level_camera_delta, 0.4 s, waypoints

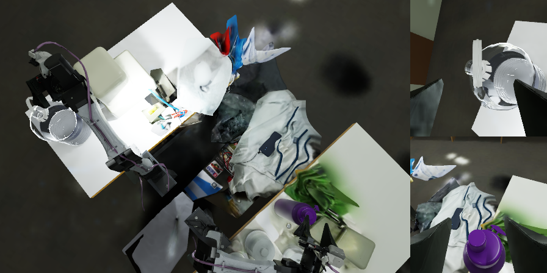R 372 878 -142, 40 7 91, 92 3 -40, 65. L -570 862 295, -93 36 9, 30 61 73, 86. Camera 1256, 0 99 17, 100 0 0

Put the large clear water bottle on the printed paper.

R500500500500500500501 L491504498501500500495
